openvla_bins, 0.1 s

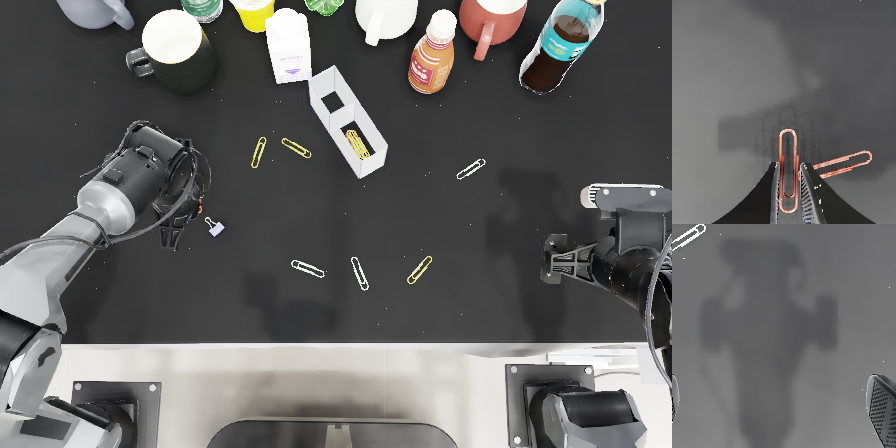R 302 27 757, 1 -18 98, 100 0 -1, 98. L -213 -25 890, -9 19 98, 10 -98 20, 9. Camera 893, 0 -24 -97

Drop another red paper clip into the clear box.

128 128 128 128 128 128 254 128 128 128 128 128 128 11
